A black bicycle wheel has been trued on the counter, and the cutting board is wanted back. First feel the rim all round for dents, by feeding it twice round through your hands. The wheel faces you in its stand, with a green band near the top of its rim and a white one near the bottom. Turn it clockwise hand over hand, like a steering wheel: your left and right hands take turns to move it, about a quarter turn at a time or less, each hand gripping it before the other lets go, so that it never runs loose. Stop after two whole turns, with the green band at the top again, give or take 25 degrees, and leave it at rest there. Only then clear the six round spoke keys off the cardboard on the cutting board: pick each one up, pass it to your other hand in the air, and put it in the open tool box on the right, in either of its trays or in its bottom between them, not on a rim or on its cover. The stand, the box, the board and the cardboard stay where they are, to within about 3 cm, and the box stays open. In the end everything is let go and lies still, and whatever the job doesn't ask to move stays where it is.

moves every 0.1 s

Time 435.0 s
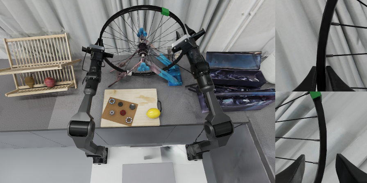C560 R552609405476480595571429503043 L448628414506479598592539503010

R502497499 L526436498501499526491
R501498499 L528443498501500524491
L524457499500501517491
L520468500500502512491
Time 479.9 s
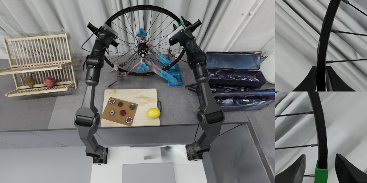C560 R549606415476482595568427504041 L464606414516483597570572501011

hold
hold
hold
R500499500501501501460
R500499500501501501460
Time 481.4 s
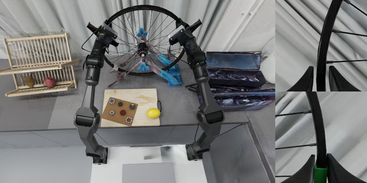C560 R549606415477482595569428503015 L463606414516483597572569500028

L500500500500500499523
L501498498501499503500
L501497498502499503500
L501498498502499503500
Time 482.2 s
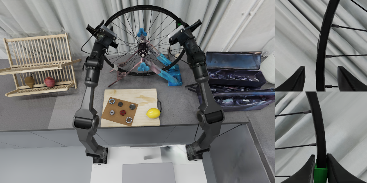C560 R549606415477481595569428503015 L462608412515484598572570500042

R513514501500500509490 L491508469500500497500
R523527501500500517490 L485523474500500488500
R530537501500500523490 L479539483500500481500
R534549502500500529490 L473554494499500473500
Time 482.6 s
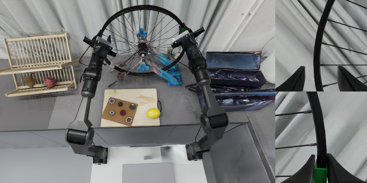C560 R556614415481477596581441502015 L458615402513481597580560501042

R535557502500499532490 L470563501499500470500
R531564502500499534490 L472569505499501464500
R526568502500499535490 L476572506500502461500
R519570502500499535490 L483574508500502460500
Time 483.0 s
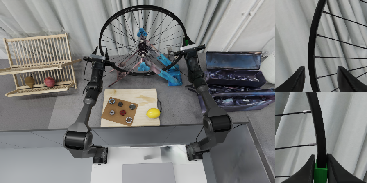C560 R567634416490473596597474503015 L449638402505477597597525501042

R514571503500499536490 L488575510500502460500
R507566502500500533490 L494571512499501465500
R502562502500500530490 L499565512498500470500
R498550501500500524490 L501552510499499477500
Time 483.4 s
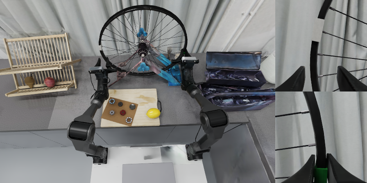C560 R569655416501473596599510502015 L447659404495476597599485501042

R497540501500500519490 L502544509499499482500
R498524500500500511490 L502537507499499487500
R500512500500500505490 L504534506499499490500
R500505499 L503524504498499495500
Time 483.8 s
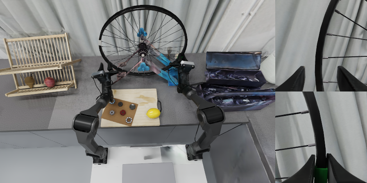C560 R569663416504474596597522502015 L447669406489476596595468503042

R500503499 L502516503
R500503499 L501509507
R500503499 L502506512
R500503499 L501503521
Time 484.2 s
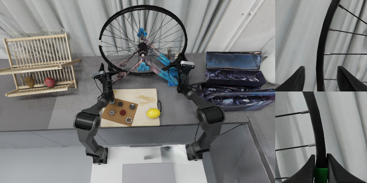C560 R568663416504474596597523502015 L447670408487475596594467504042

R500502499 L500501527
L500501526497501502500
L500503523497501502500
L501504515497501503500
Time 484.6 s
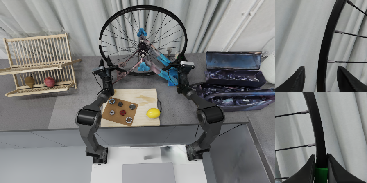C560 R568663416504474596597523502015 L446669415486476596594465505042

L502505508498501503500
L503505504498502503500
L503504503498502503500
L502504503498501503500
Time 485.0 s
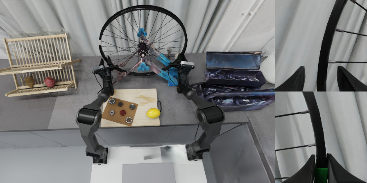C560 R568663416504474596597524502015 L446669416487476596594465505042

L502504503498501503500
L502503502499501503500
L502502501
hold
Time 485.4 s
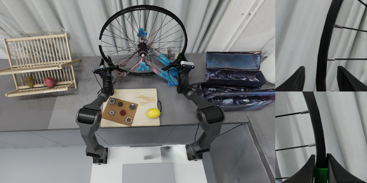C560 R568663416504474596597524502015 L446670416488477597594467504042

hold
hold
hold
L499501500500500500460
L500501500499500500460
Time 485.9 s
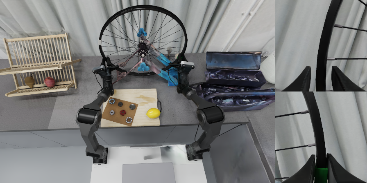C560 R568663416504474596597524502015 L446670416488477597594468504019

L500500500500500500474
L500500500500500500490
L499500500500500497491
L499500500500500497491
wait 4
R501501500500501500528
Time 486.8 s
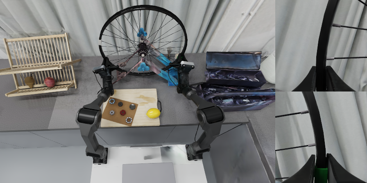C560 R568663416504474596597524502018 L446670416489477597595470504011

R501501500500501500528
R501501500500500499521
hold
hold
